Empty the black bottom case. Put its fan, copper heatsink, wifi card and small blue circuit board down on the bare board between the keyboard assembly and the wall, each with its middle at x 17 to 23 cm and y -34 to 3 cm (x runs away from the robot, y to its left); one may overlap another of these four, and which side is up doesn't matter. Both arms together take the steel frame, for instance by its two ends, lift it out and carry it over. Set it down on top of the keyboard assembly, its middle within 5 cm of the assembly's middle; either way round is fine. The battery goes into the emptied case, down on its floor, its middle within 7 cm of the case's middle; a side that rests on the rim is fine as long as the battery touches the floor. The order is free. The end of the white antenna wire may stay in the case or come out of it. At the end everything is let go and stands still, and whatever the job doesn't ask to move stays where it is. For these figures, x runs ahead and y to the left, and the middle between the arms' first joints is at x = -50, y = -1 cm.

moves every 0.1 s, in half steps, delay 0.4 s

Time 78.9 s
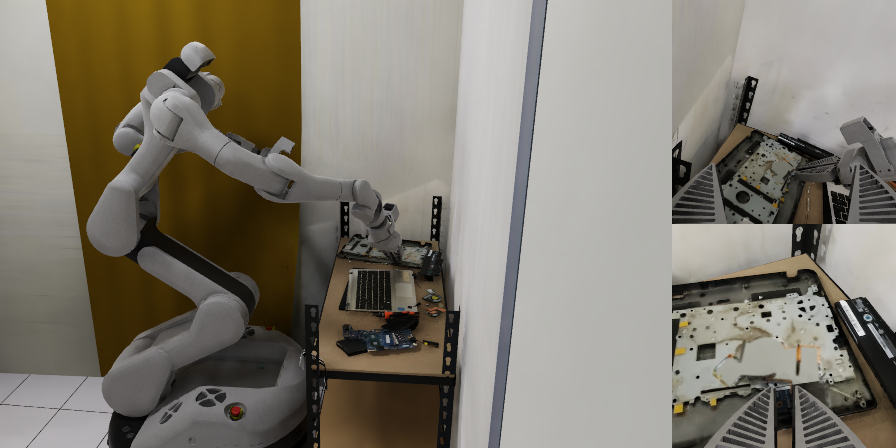C520 R548707735532576557587500451015e456618640 L491652761592538491503468405118e327607762

R500482500
R500464500
R504450498
R507446498
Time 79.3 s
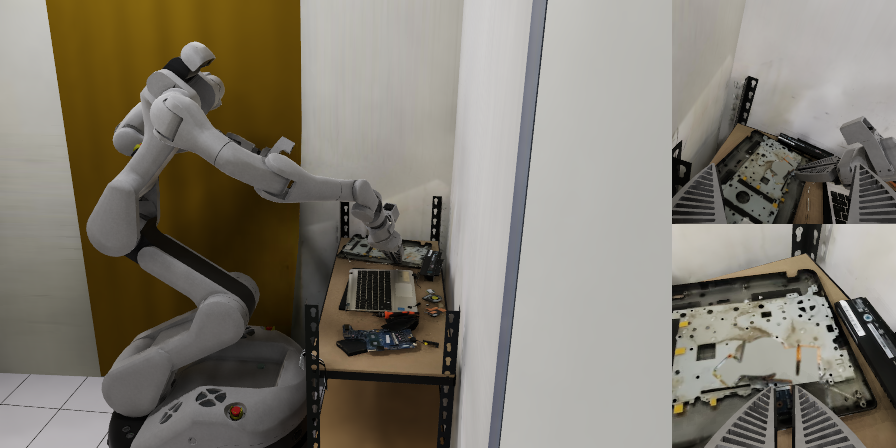C520 R548707736532576557587500451015e456618639 L491652761592538491503468405118e327607762

R507466498
R508484500
R506492500
R506492500
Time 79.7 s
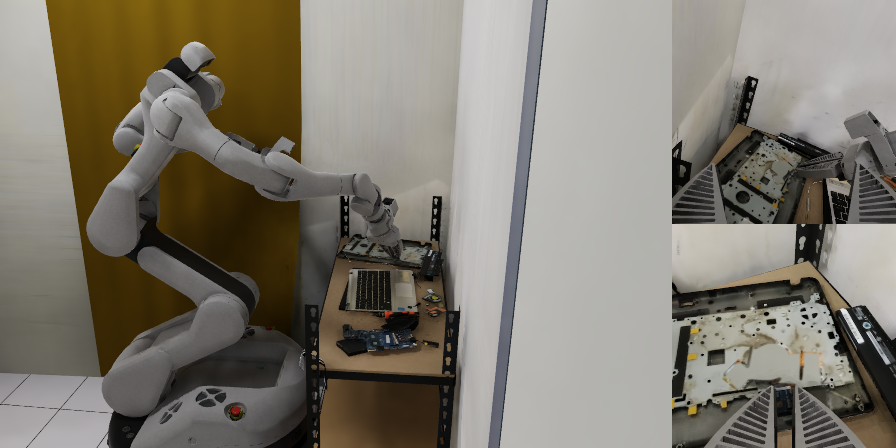C520 R547702736531576557587500451015e457617637 L491652761592538491503468405118e327607762

R506492500
R506492500
R504494501
R503496500
hold
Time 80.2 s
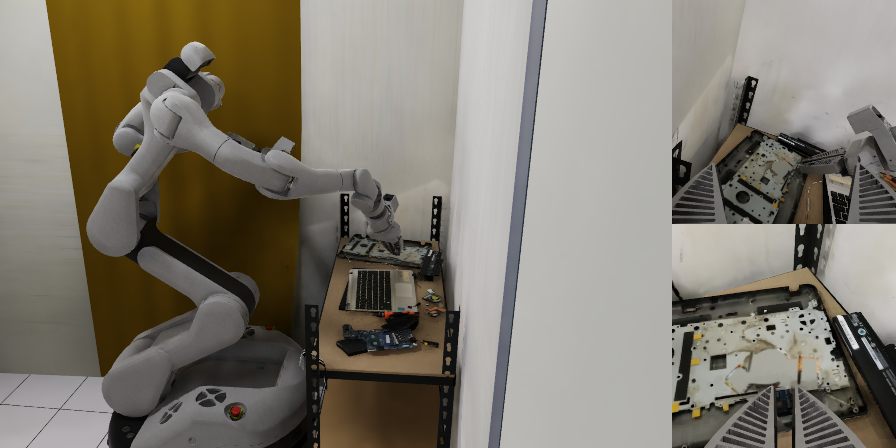C520 R547700735532576557587500451015e457616636 L491652761592538491503468405118e327607762

hold
hold
R511500480500504500500
R522500460500508500500
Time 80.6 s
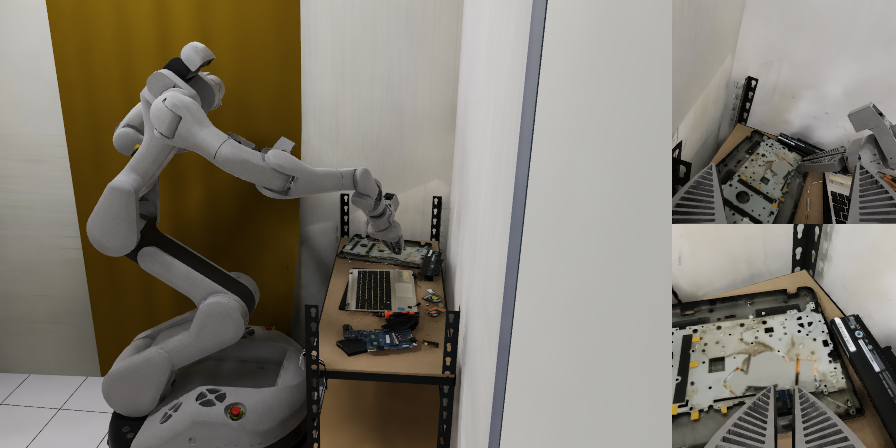C520 R548699735532576557587500451015e458615636 L491652761592538491503468405118e327607762

R528502444500510500500
R528504439500510500500
R530504437500512500500
R531502438500512500500
R530504437500512500500
R531506436500512500500
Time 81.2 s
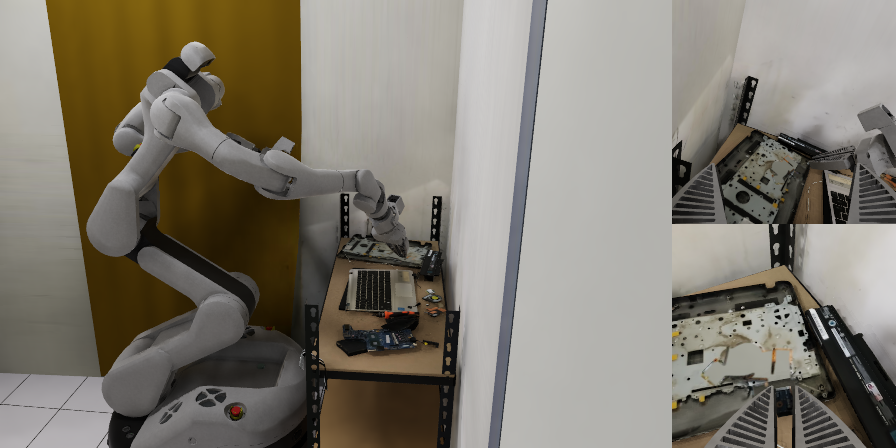C520 R553699727535576555584500446015e457615633 L491652761592538491503468405118e327607762

R532508434500512500500
R530508434501512501500
R528506436501512501500
R528508436500512500500
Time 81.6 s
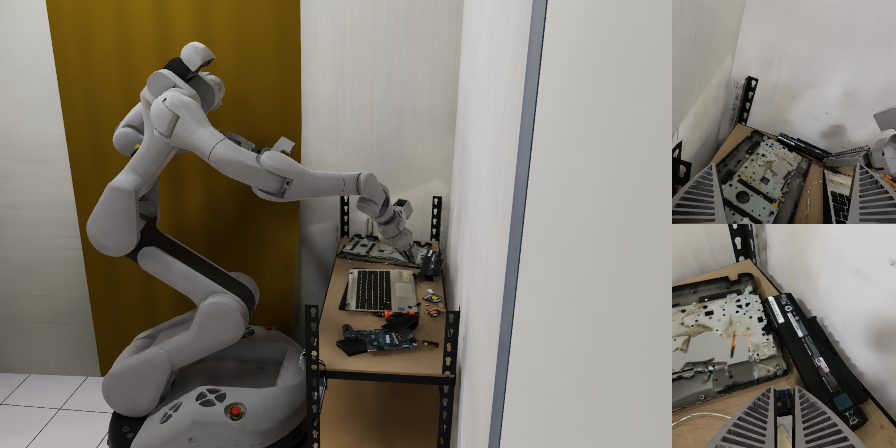C520 R559698714540576552580499440015e456614628 L491652761592538491503468405118e327607762

R526516444501510501500
R522524451501508501500
R512536473
R501548493
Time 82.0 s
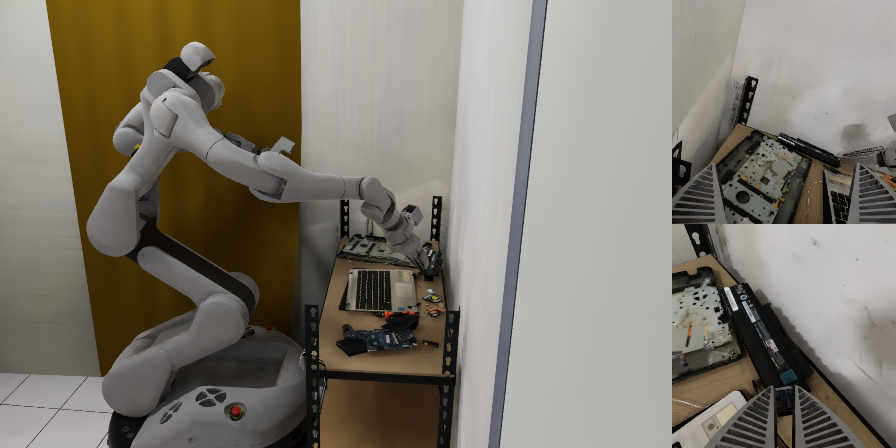C520 R566699701544576548574499433015e456614625 L491652761592538491503468405118e327607762

R494542500
R493528502
R496516502500500500514
R494512500500500500512
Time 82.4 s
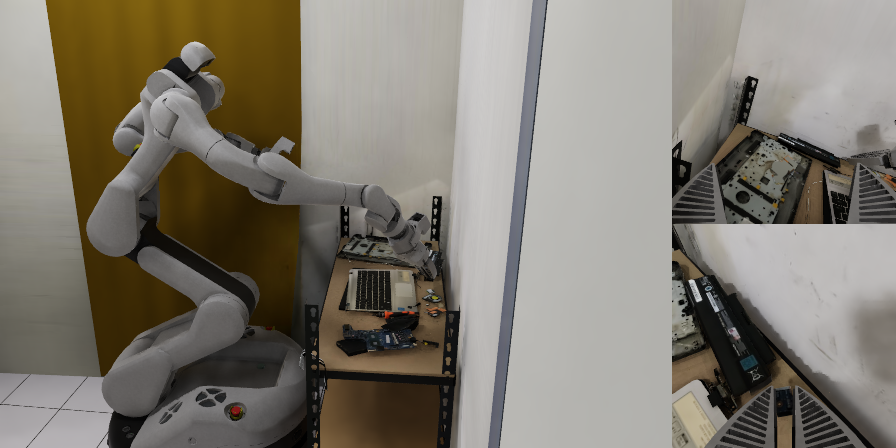C520 R571703693547575546570500429015e455615626 L491652761592538491503468405118e327607762

R496508502499498499506
R497506500
R499506499
R497506497
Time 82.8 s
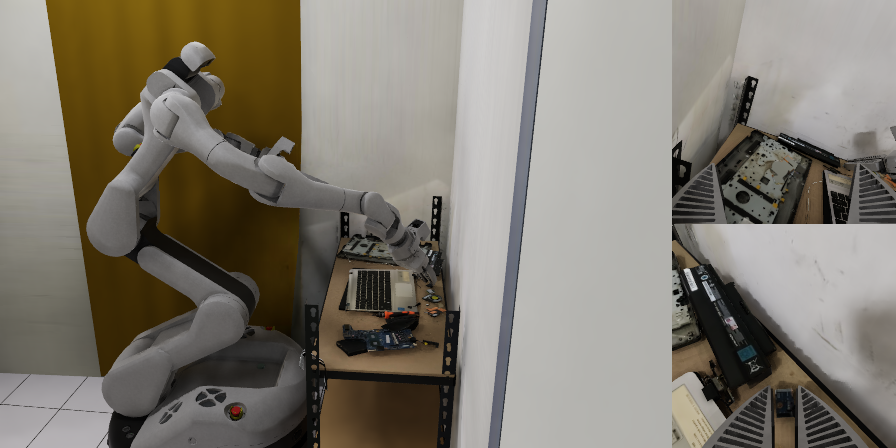C520 R570707693547575546570500429023e455616628 L491652761592538491503468405118e327607762

R497486500
R496464502
R500448503500500500495
R503444506501502501495
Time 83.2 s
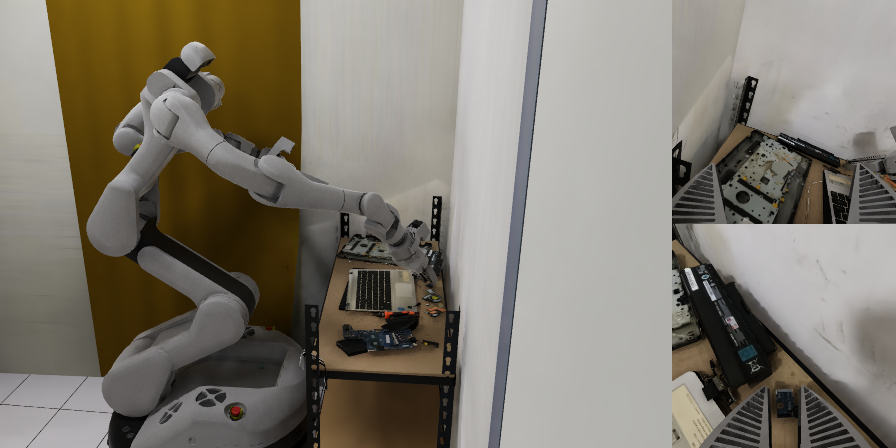C520 R570707693547575547571500429026e455616627 L491652761592538491503468405118e327607762

R503464503500502500495
R503484503
R501494501
R501494501
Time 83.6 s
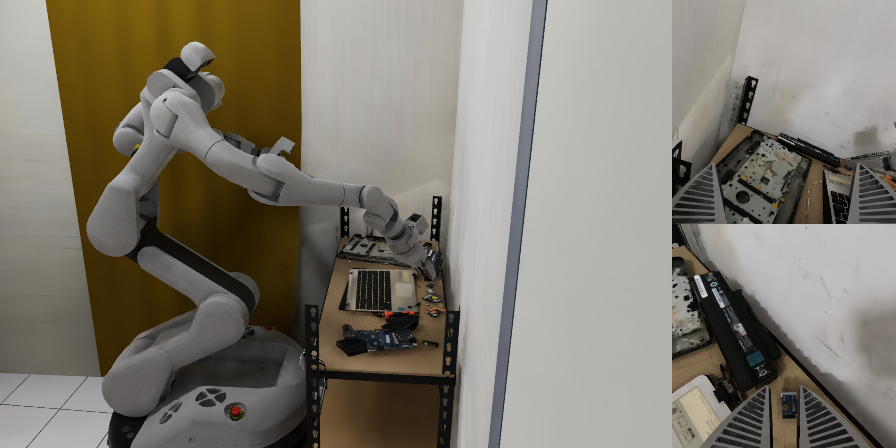C520 R569701694546576546571500430022e455615624 L491652761592538491503468405118e327607762

R501494501
R501494501
R501494501
R501496501
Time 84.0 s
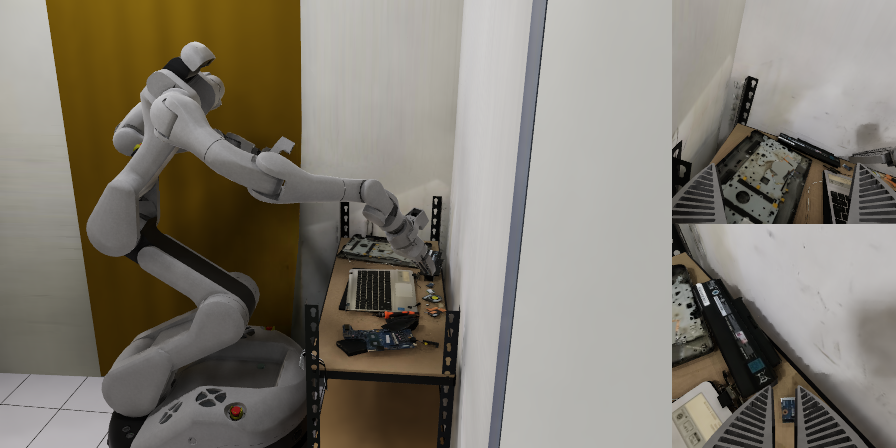C520 R569699694547576546571499429019e455614623 L491652761592538491503468405118e327607762

hold
hold
hold
R487500507498494496500 L511514494511502494500
R476500513497488492500 L521530490522502491500
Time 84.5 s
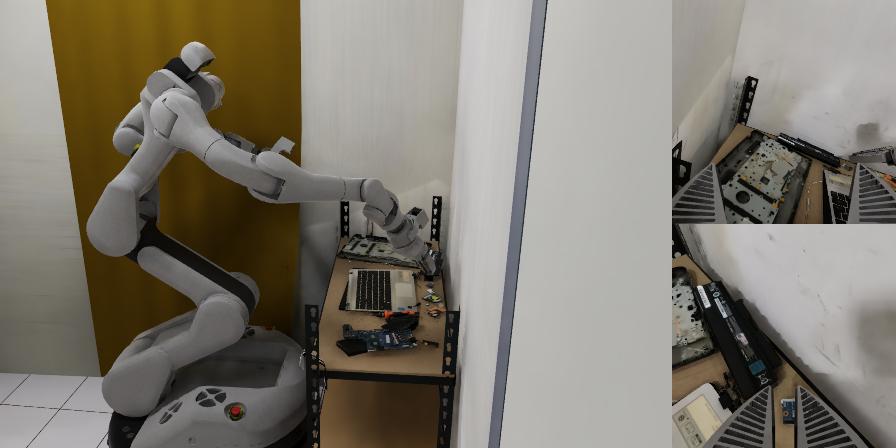C520 R569698694547576546571499429019e455613623 L491652761592538491503468405118e328608762

R464506518494482486500 L529540487529502487500e521530565
R455510521491480483500 L534542485534504485500e530540567
R452510524493478482500 L533544477534506485500
R452510524493478482500 L536542479532506484500
R452510524491480483500 L538542481534504482500
R451508525493480485500 L538542481535504484500
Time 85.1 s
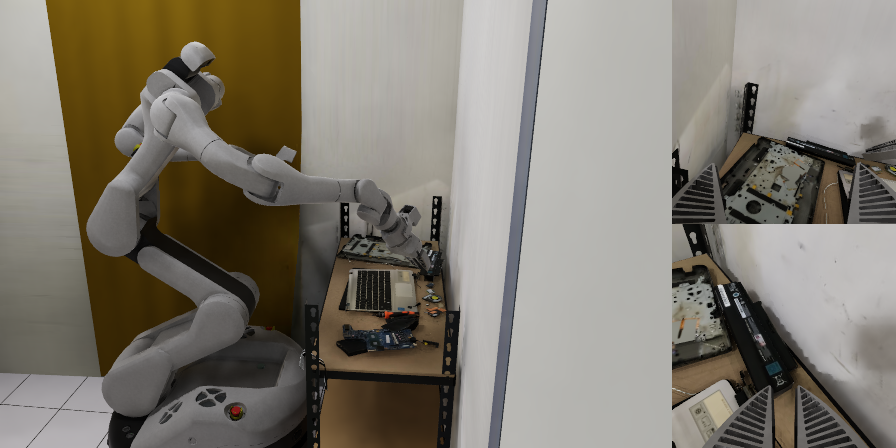C520 R565697698548573548576492436019e452614618 L495659760594533496501485401118e330612768

R453506527494478483500 L538540481534504485500
R452506524493478482500 L538540484532504484500
R451506525493478482500 L538538484532504484500
R451506528494478483500 L539536485532504484500
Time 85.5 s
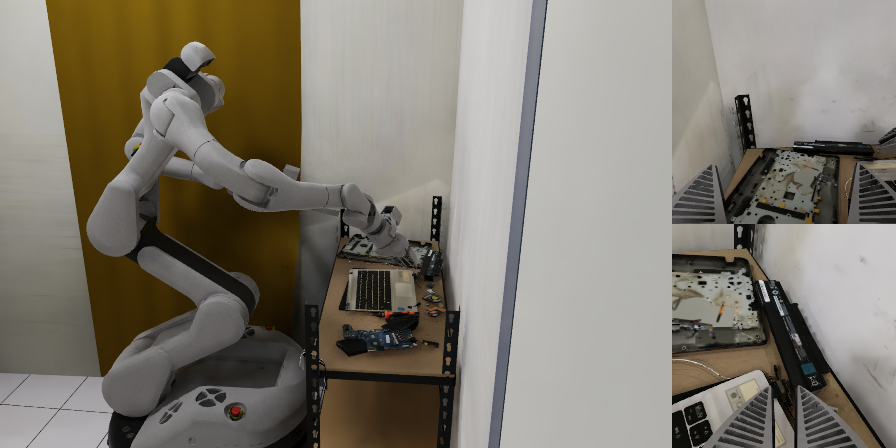C520 R556697703549570551583479449019e447615611 L502669756597523500498510401118e338622774

R451506528494480483500 L539532488532504484500
R451506528494480483500 L539530488534506485500
R451506528493478485500 L539528491527506492500
R451504528491478483500 L539528493517504500500
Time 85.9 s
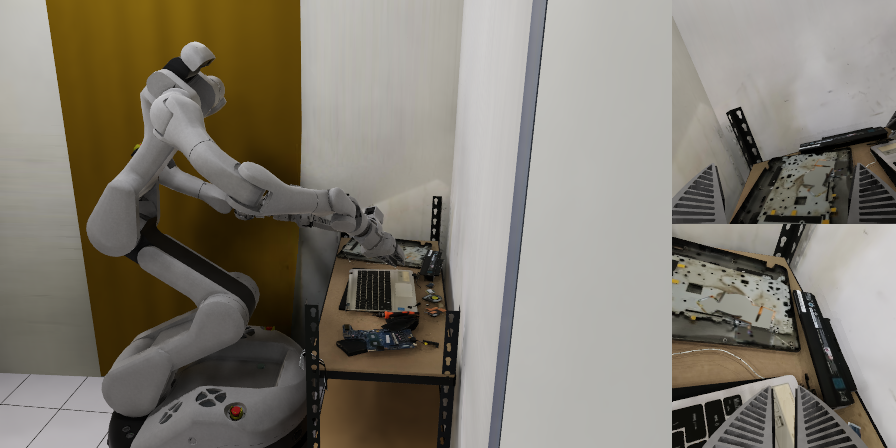C520 R547698708550566556586466463019e443616607 L509678754599512502498535406118e349632775

R454502528493478482500 L540528496502502516500
R455498529495478482500 L538530498491500530500
R454498528494478483500 L537522505485498533500
R454500528493478482500 L537520508485498533500
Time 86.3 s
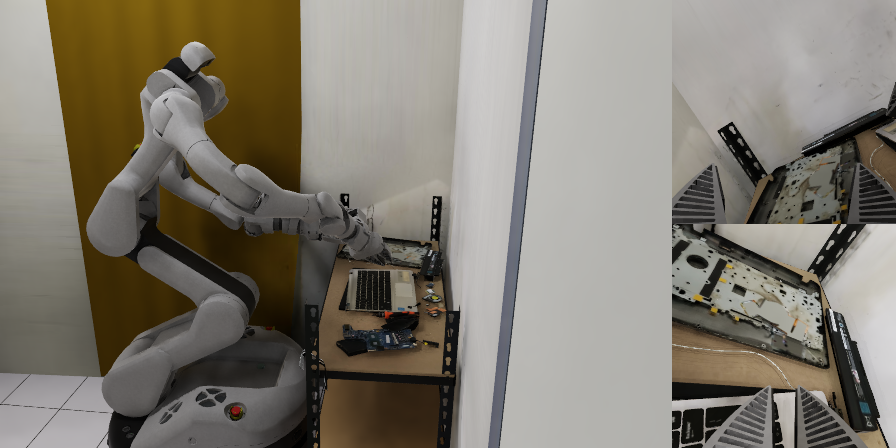C520 R537699713549564559586454478019e440616604 L516684752600505500498553415118e359639777

R455498529494478480500 L538516509485500533500
R455498529494478483500 L538514512485500533500
R458498529494478483500 L541510512485498533500
R461498529493478482500 L543508510485498533500
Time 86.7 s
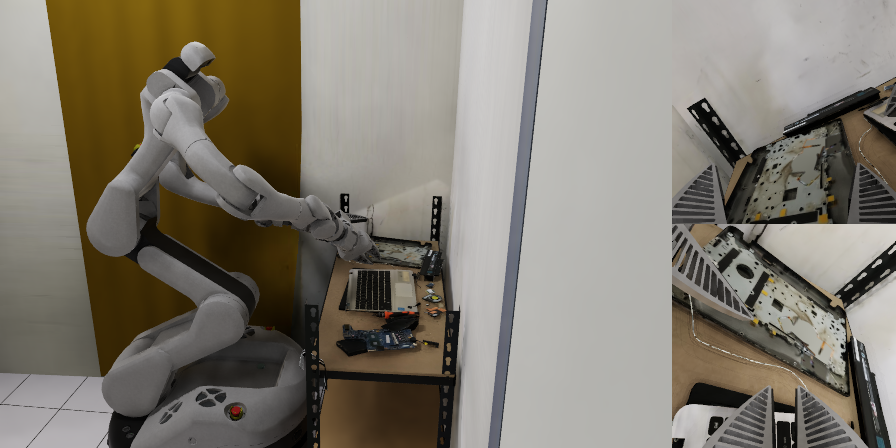C520 R528699719548561563582443494019e438616601 L523691751597525498486547413118e363641775

R464500532493476482500 L544504512485500533500
R467498535494476480500 L544502512485500533500
R474500533494478480500 L546500513485500530500
R478502532493478482500 L547502515487500531500
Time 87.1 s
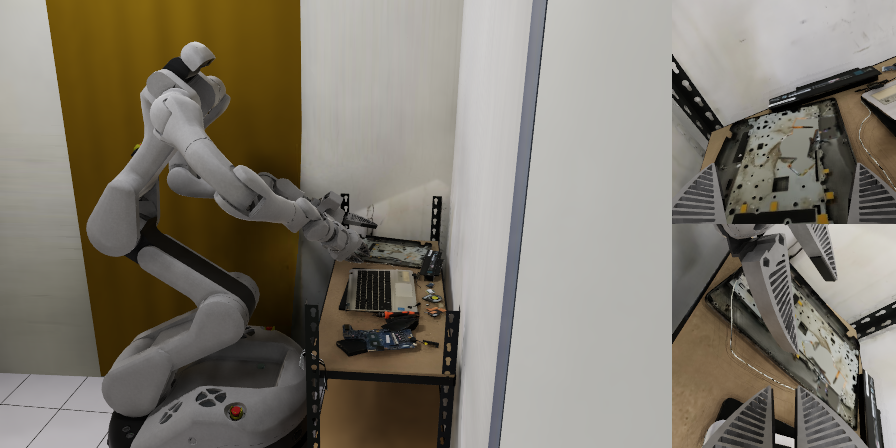C520 R520700724545558567574433508019e438615601 L530696753587549494476532409118e373646773

R484502531493478482500 L543504513488500530500
R488502530493476482500 L543500513489498526500
R492502531493476482500 L527498509495498514500
R495502531493478482500 L514492505
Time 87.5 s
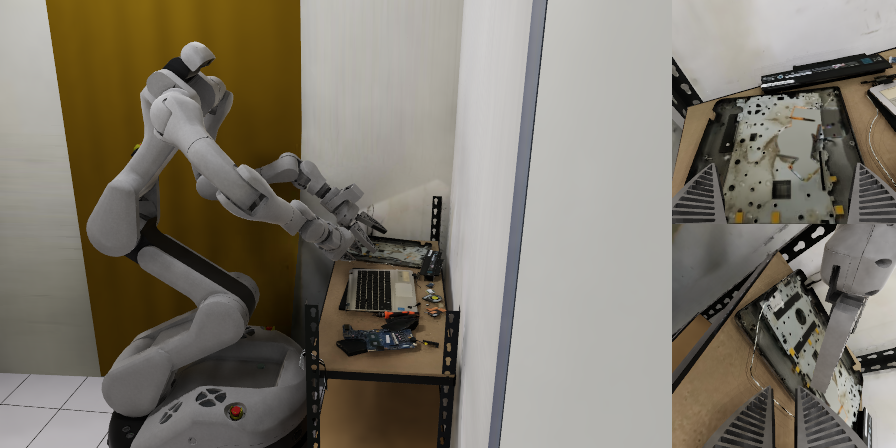C520 R514700730542556571562425523019e439615601 L537700754572568487469515406118e396650777

R498504531493478482500 Le498504487
R501504531491478483500 Le495506485
R500502520494486489500 L500500494
R498504517496486490500
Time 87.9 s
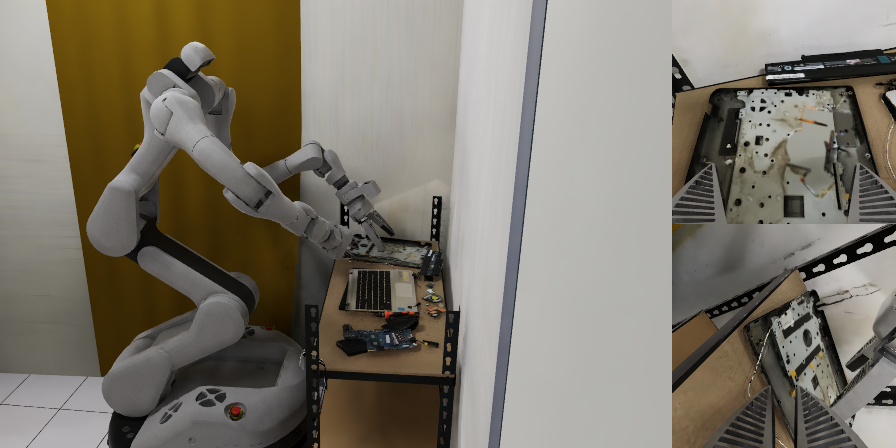C520 R513700736538555575547419535019e442614604 L543700756562577483468505405118e415647783

R496508516496486490500
R498504517496488490500
R496504513496488493500 Le494506480
R497504511496490493500 Le494508478
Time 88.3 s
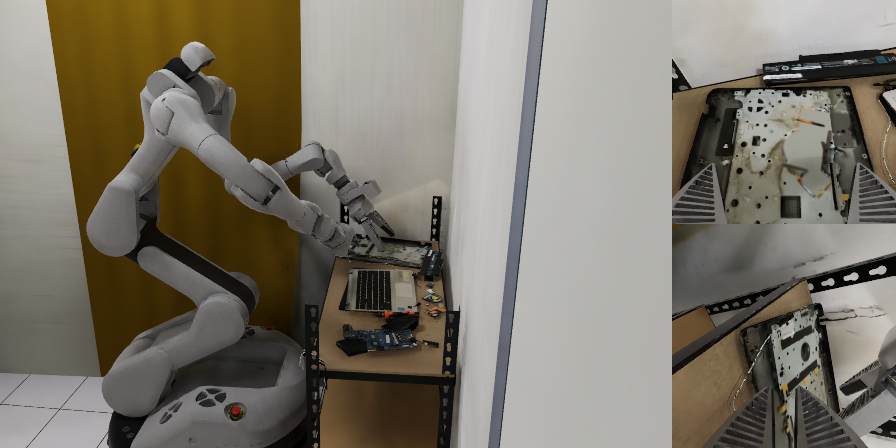C520 R513700741535554576534417543019e446613608 L542701756561577483468504405118e415648781

R497504511497490492500 L500502489
R497504511497490492500
R497504511496490493500
R496504507497494497500
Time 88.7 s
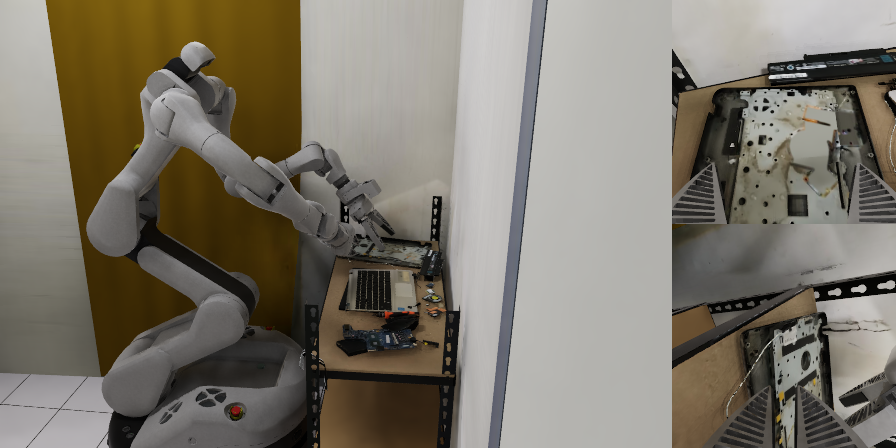C520 R513700743532554578527416547019e448613611 L543700757562577484468505405118e415648780

R494506503 Le494506480
R494506500 Le494506483
R494506500 L500500494
R494506497
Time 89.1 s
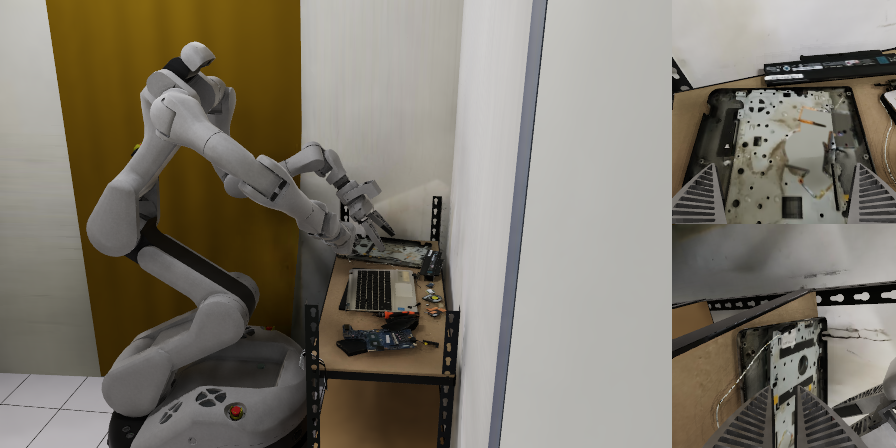C520 R514700745531554578520416550019e450613613 L543701756562577483468504405118e415648779

R494506497 L499500504
R496506499
R499504499
hold
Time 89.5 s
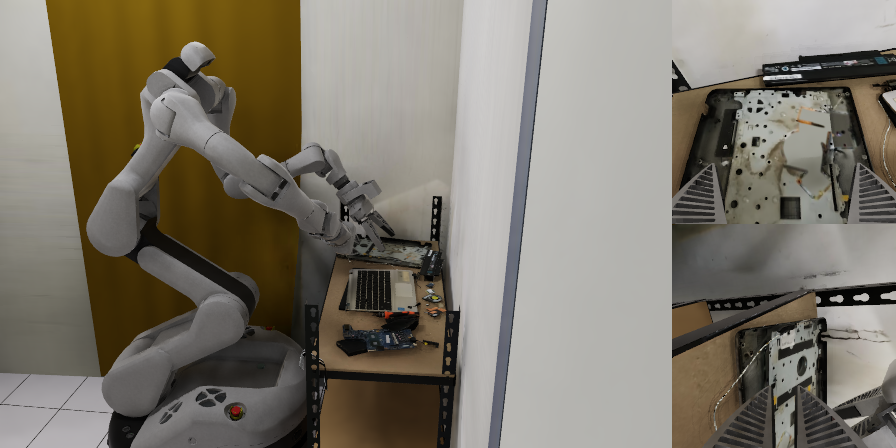C520 R514700746530554578520416550019e450612613 L543701755562577482468504405118e415649777

hold
hold
hold
L494514503504500510500
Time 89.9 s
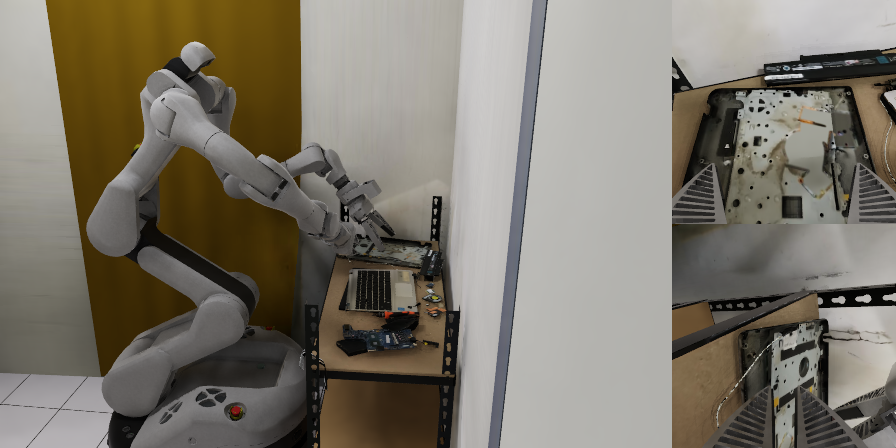C520 R514701746530554578520416551019e450612613 L543700756562577483468504405118e415649777

L492526506506500520500
L497514509506498514500
L503510511503498506500e518498487
L499518499500500506500
L498518496
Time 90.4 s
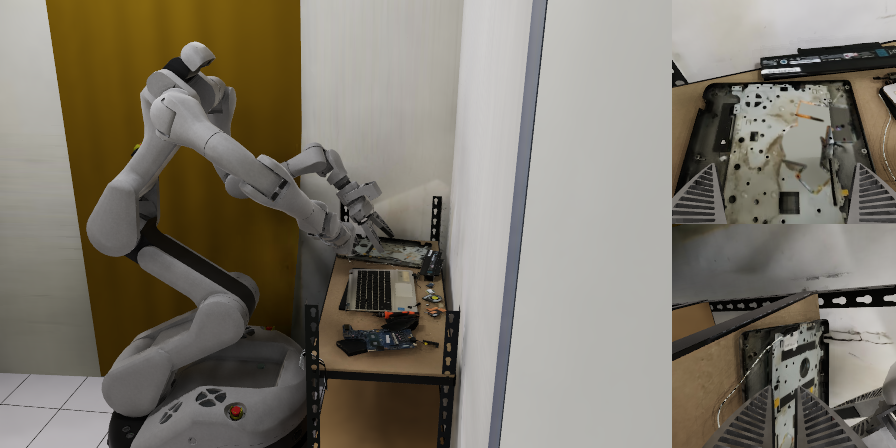C520 R514701746530555578520416551019e450613613 L541703755558580483467504406118e417648777

L500508497
L500508500
L500510503e494508472
L500512500e495508468
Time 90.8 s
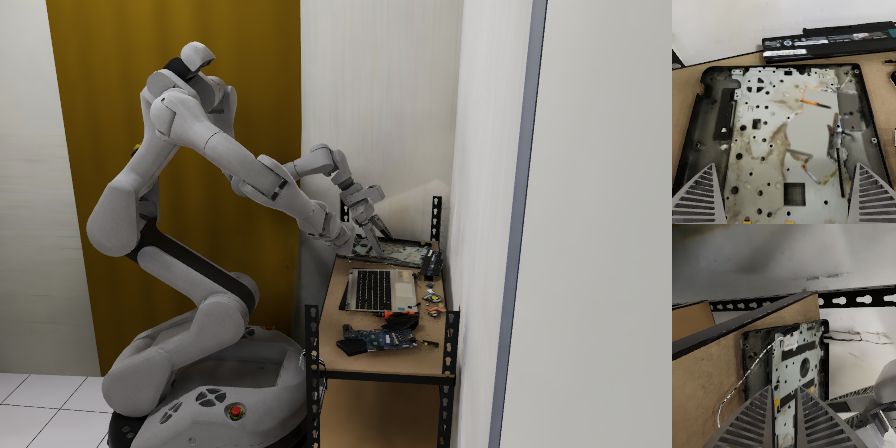C520 R514701746530555578520416551019e450613613 L541706757553583486468504405118e422647777

L498510487
L497504494
L497502500500500500479
L499502501500500500479
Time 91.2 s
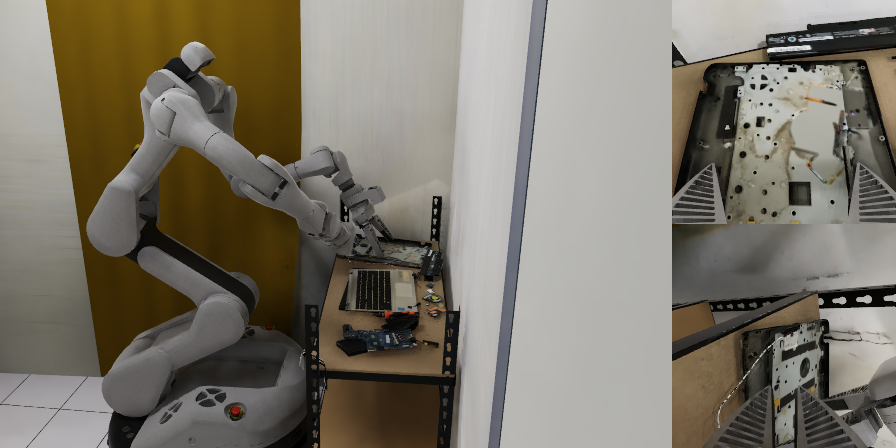C520 R514701746530555578520416551019e450613613 L541707758553584487468505405118e422648775

L500502503501500501488
L500502503501498501488
L500502503500498500488
hold
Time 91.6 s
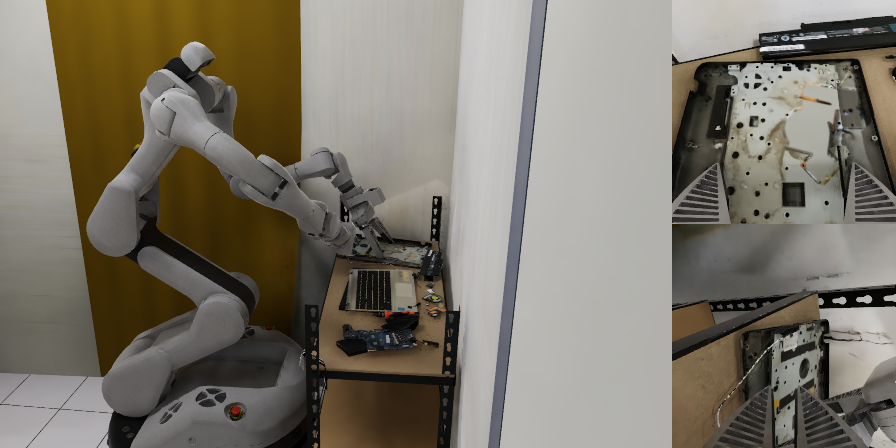C520 R514701746530555578520416551019e450613613 L541708756553584485468504405110e421648773

hold
L499498504496500502490
L499496504490500504490
L500496503489500506490
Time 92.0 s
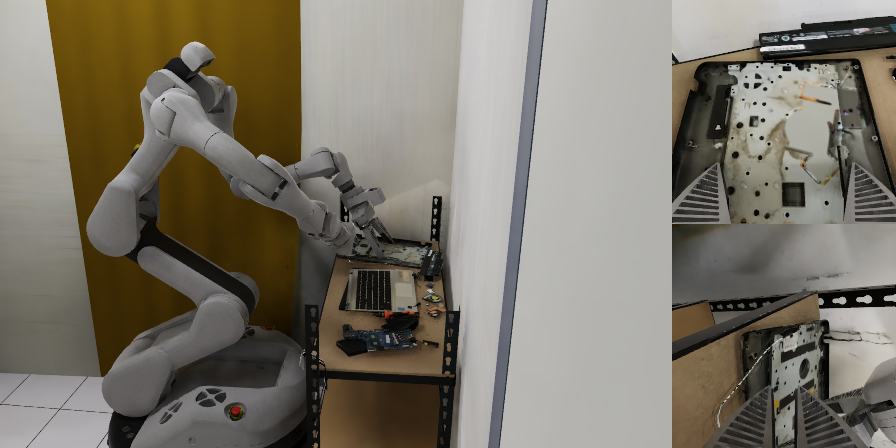C520 R514701746530555578520416551019e450613613 L541708756553584486468504405110e422648773

L500494503487500505490
L500496503492500503490
hold
Le503502491
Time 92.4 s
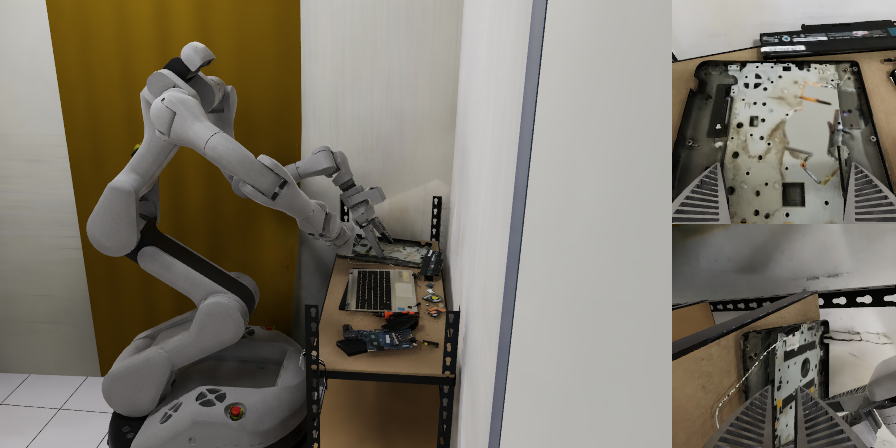C520 R514701746530555578520416551019e450613613 L541707757552584482468500405110e422648774

Le501502490
L501500496
hold
hold
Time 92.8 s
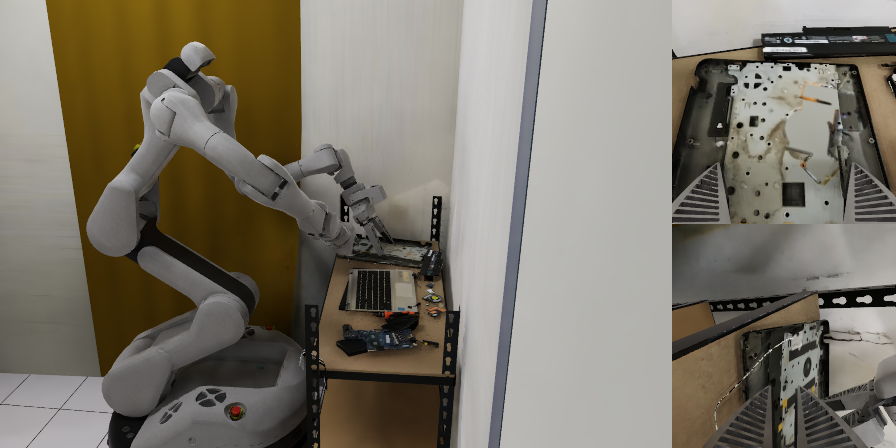C520 R514701746530555578520416551019e450613613 L541707757550584478468495406110e424647776

R503512514
R508522530500498500500
R502514524
R503508523
R508510524
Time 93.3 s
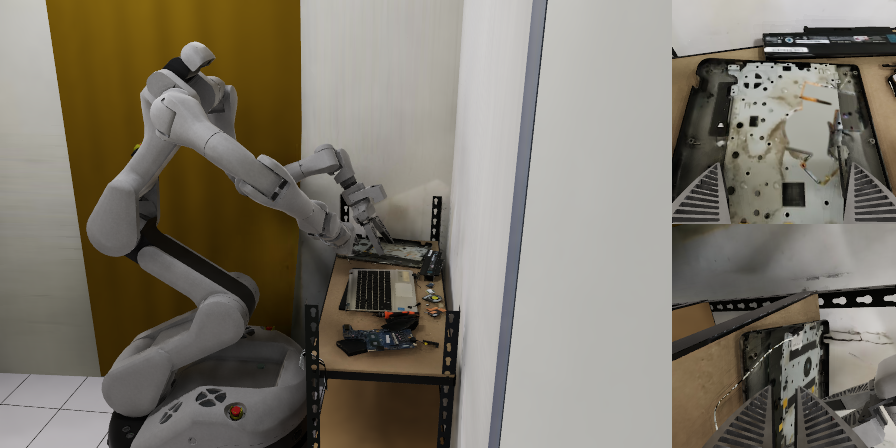C520 R514701746530555578519416551019e450613614 L541707757550584478468495405110e424647775

R505506521
R500498511503500500495
R499496504503502500495
R500498503501502501494
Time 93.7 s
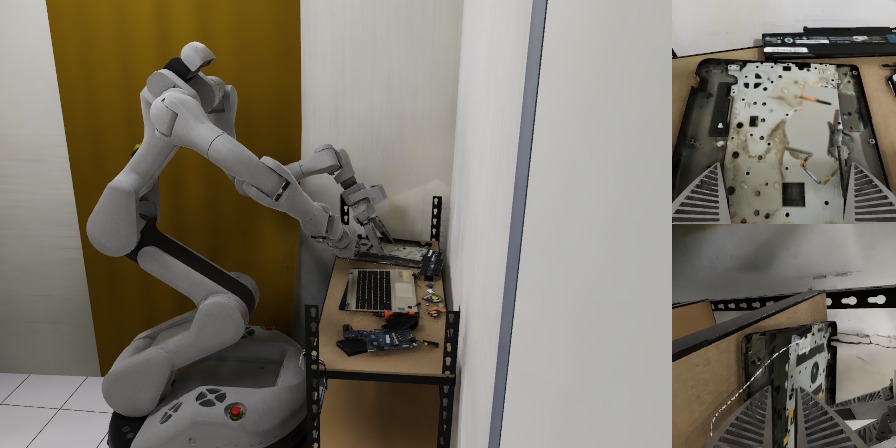C520 R515705750529555578518417552019e452615618 L541707757550584478468495406110e424647775

R500498503501500501495
R501498501501500501495
R501498501500502500495
R500500500500502500495
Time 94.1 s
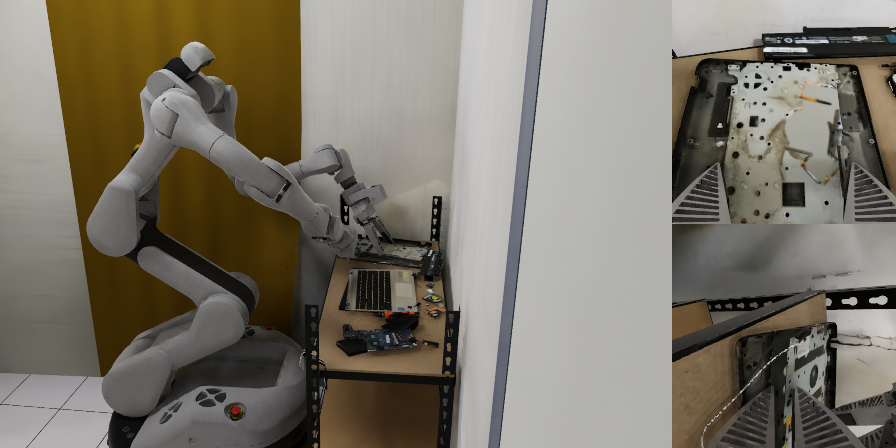C520 R515706751529555578518416552013e452616620 L541707757550584478468495406110e424647775

R500500500500500500495
R500500500500500500495
R500500500500500500495
R500494500500500500507 L500494500
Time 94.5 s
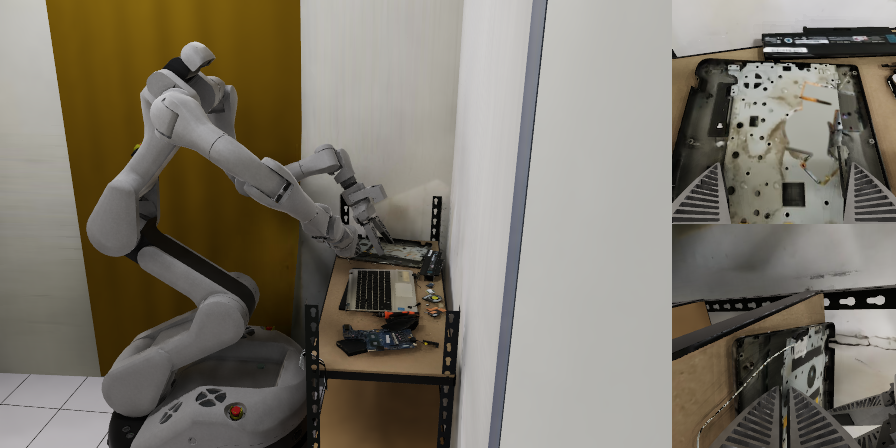C520 R516705752529555578518416551005e452616620 L541707757550584478468495406110e424647775

R500486500 L500486500
R500484500501500496500 L500480500503498494490
R503486500503500491500 L503478500505498491490
R500490500503498491500 L501484499504500493490
R501490501504498493500 L500488500503500494490
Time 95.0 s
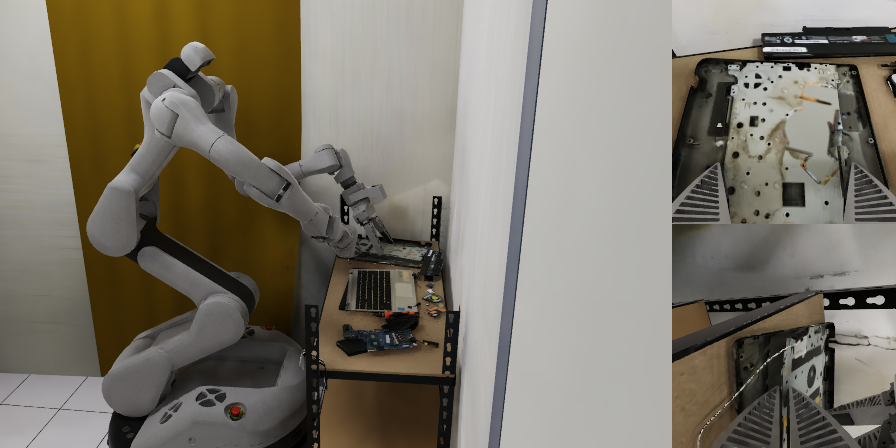C520 R515705752529555578519416551005e452616620 L541707757550584478468494406110e424647775

R500490503504500493500 L500488500504500493490
R500492503503500491500 L500488500504500493490
R500492503503500491500 L500488500501500493490
R500492503503498494500 L500490500
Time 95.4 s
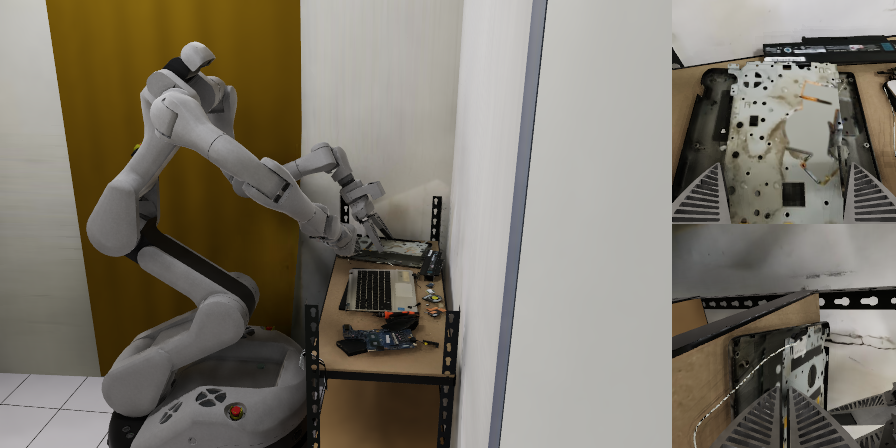C520 R515703751531552579516415550005e451616619 L541703757553582480468497405110e422648774

R499494501 L500496500
R501494501
R501494501
R500494503
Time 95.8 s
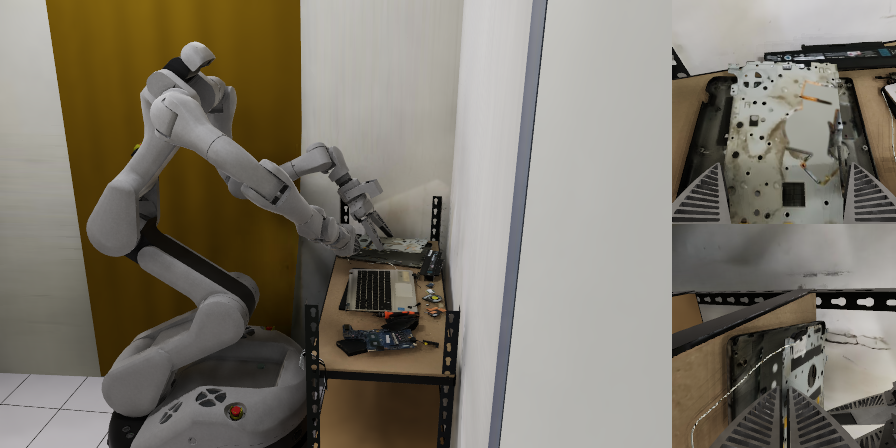C520 R515702751533550580513413549005e450616618 L541701757557580481468500405110e419649773

R500494503 L501496501
R500496503
R500496503
hold
hold
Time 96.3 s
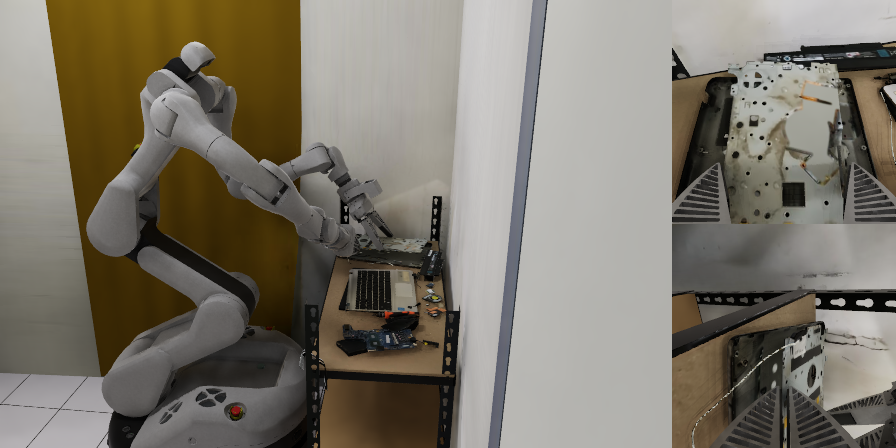C520 R515702751533549580512413548005e450616617 L541701757557580481468500405110e418649773

R498496482500502500500 L498498479501502499490
R495496462500504500500 L496496458501504499490
R492496448500506500500 L494498442500506500490
R490496444500508500500 L493498438499506501490
R489496448500514500500 L491498437500512500490
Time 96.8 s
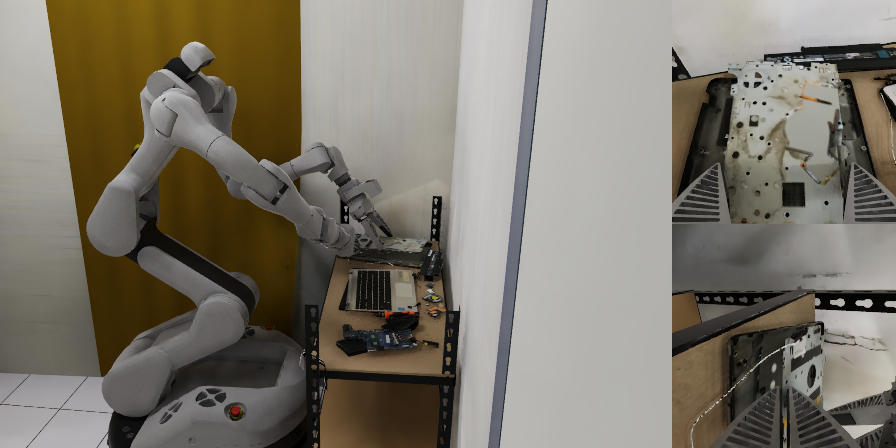C520 R515702751534549580512413548005e450616616 L541701756557580481468501405109e418649772

R489496454500520500500 L491498437500518500490
R488498455500520500500 L490502435501522501490
R488502452500520500500 L489504434500520503490
R488502452500520500500 L489504434499520501490e508500488
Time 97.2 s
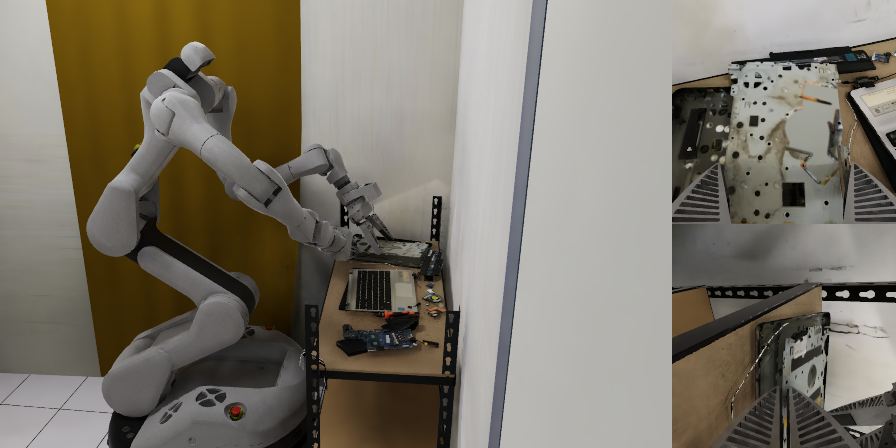C520 R514702740538549578514413548005e446614609 L540700745556580478463501407109e419649769

R488502452501520501500 L489504434500520500490e507500487
R489502451501520501500 L489504431500520500490
R489502451500520500500 L489502434499520501490
R490502452500520500500 L489502434499520501490
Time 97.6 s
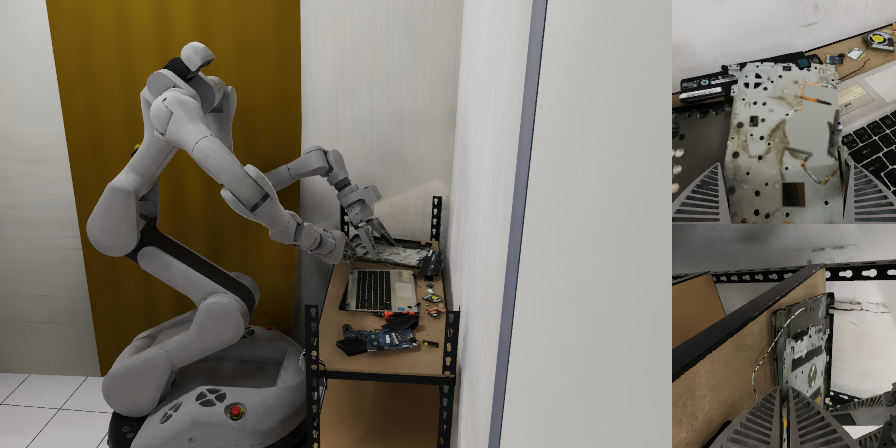C520 R512701731549549572520413545005e439615602 L538700732553580471450501413109e420649769

R492502451500520500500 L489502434501520501490
R492502451500518500500 L487502432501520501490
R492502451500518500500 L489502434499518501490
R492502451500520500500 L489502431499520501490
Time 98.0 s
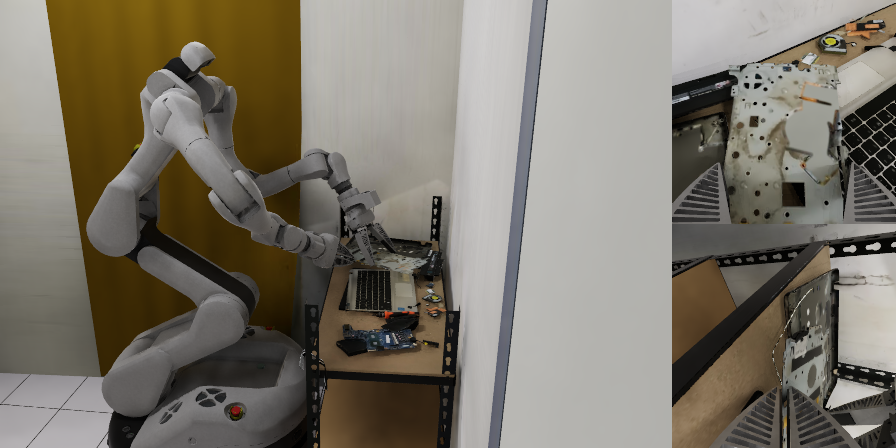C520 R510701721558549565527413542005e433616597 L536700718549580464439501421109e422649767

R493502449500520500500 L489502431499520501490e531488508
R495502451500520500500 L489502434499520501490e534486511
R492500454500520500500 L487502438501520501490
R495500456500518500500 L490502441500518500490
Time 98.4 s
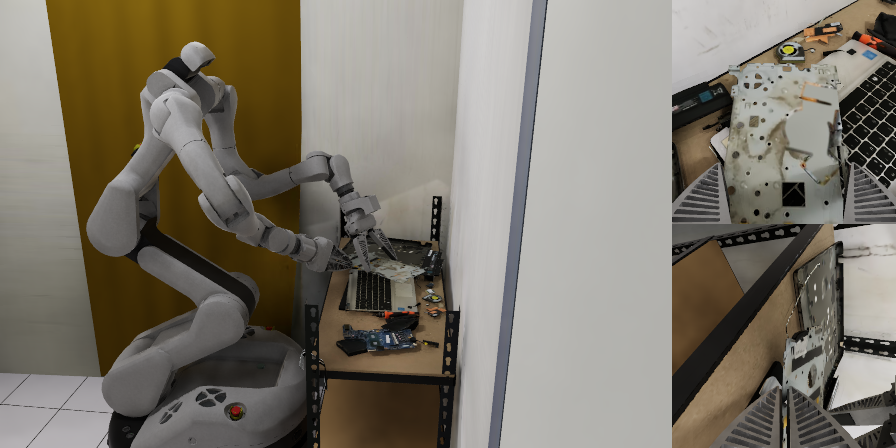C520 R509701711566549556532413538005e427617594 L534700705543580458429502430109e426647766

R498500462500516500500 L493502449500516500490
R498502470500514500500 L493502458500512500490e528486505
R498502484501508501500 L497500477500506500490e523488511
R496506493506504503500 L496510490504504504490
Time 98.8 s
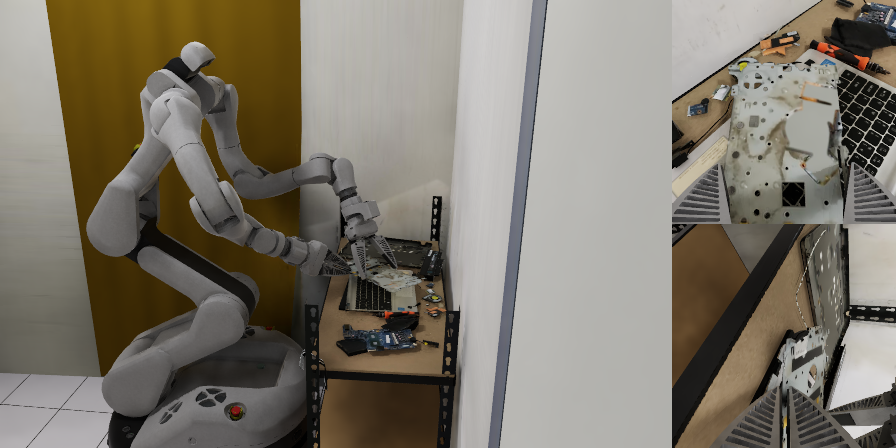C520 R508702701574549546537413534005e422619593 L532700691537580452420501441109e432645767

R497512492507502501500 L494516486506504503490
R496514490506502500500 L495516487506502503490
R497510492 L497512492
R498510496504502501500 L498512496504500501490
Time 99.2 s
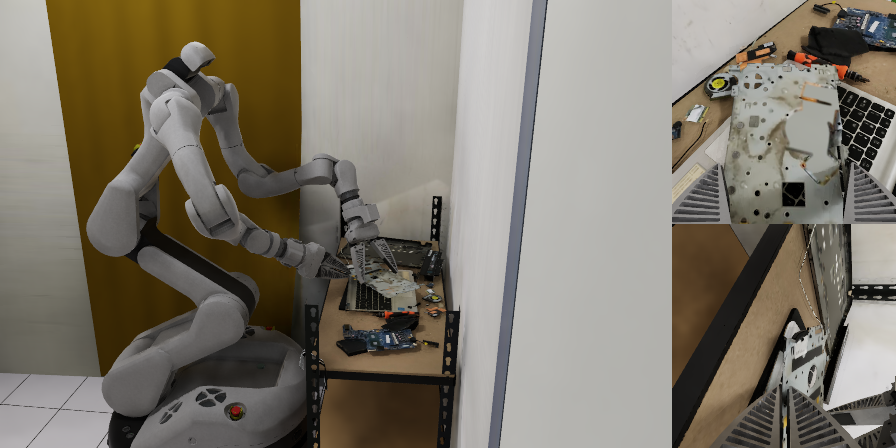C520 R508702696577549541539413530005e419620593 L531701684533580450415502447109e436643767

R500510500507500501500 L499514499506500500490
R497510500507500501500 L499514499507500501490e514492503
R497510500 L497512500506500503490e517490502
R499508501 L497508503
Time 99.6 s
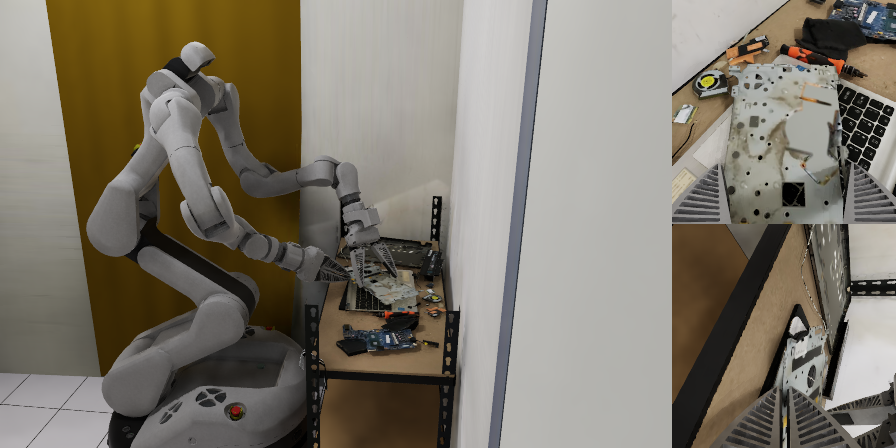C520 R507704694578548541540412527005e416620592 L531703682532582452415503448109e438642765

R499502501501500501514 L499506501501500501514
R499498501501500501507 L497506500501500501511
L497504500501500501509
R497504497
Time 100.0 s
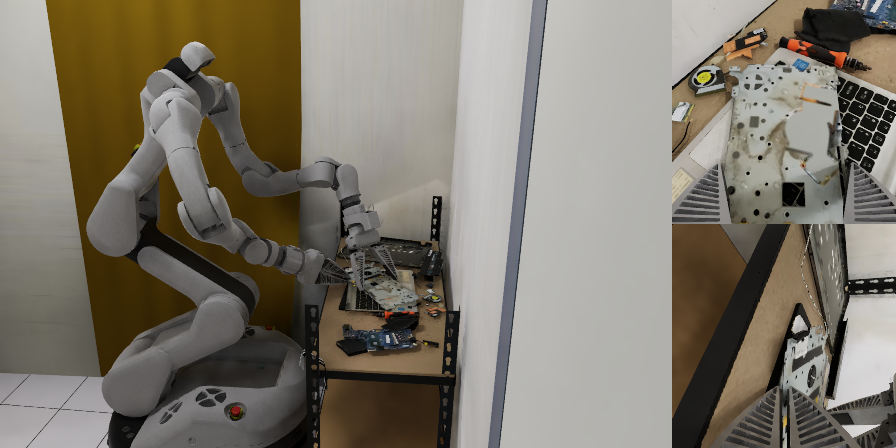C520 R508705694578546543540411524005e415621592 L531705682532583455414505448109e440641765

R497504497
R499506499
R500506497
R500504497
